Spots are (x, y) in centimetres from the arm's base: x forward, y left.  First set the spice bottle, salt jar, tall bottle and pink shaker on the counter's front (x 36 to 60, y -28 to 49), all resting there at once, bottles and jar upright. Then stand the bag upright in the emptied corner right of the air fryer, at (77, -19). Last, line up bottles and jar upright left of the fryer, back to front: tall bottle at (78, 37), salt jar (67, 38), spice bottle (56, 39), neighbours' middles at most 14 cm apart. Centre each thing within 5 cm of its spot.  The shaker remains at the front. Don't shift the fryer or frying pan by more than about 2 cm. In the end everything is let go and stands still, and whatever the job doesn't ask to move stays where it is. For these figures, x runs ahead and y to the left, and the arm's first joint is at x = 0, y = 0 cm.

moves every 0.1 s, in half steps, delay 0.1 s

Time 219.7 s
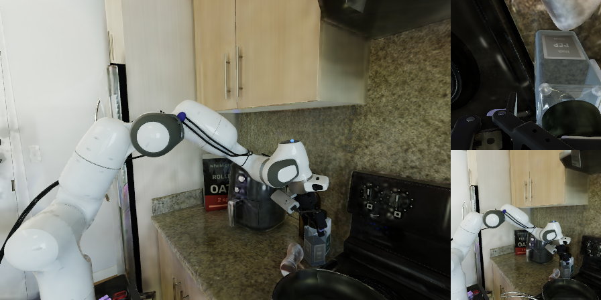C508 R585604430530595506481500598089e458508389

R519512512501504493500
R517508511501504493500
R516502509501504493500
R513500510501504493500
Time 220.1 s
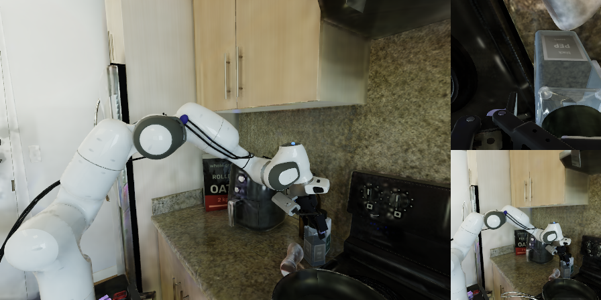C508 R586606430530595506481500598089e459509389

R513498510501504493500
R512500508501504493500
R510500507501502493500
R504502504
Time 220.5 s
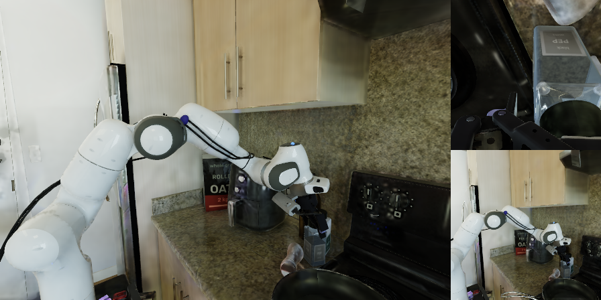C508 R587606431532595506482500598089e459509390

hold
hold
R496500496
R496500496
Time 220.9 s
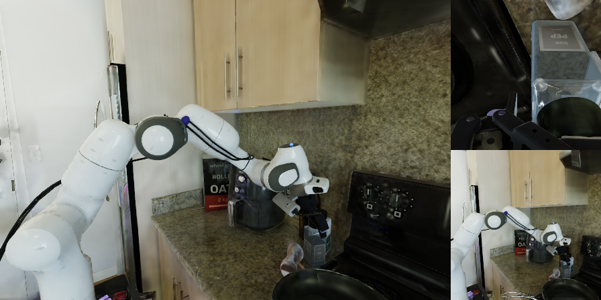C508 R588606432534594506482500598089e459510391

R494500497
R494500497
R496498499
R496498499
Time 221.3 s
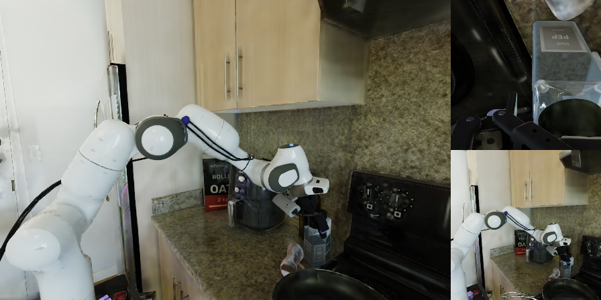C508 R588607431534594506483500598089e459510390

R496496499
R496496499
R496496499
R496496499
R496496499
R497498500
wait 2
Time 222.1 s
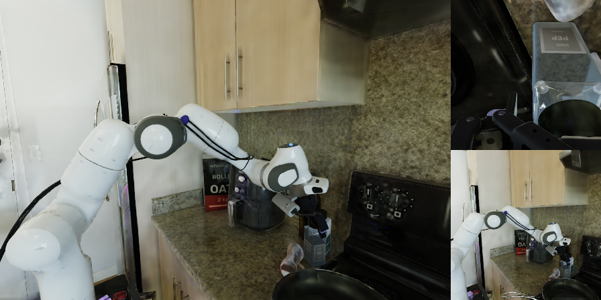C508 R587606431534594506482500598089e459509390

hold
hold
R500500500500500500460
R500498500500500500460
R500498500500500500460
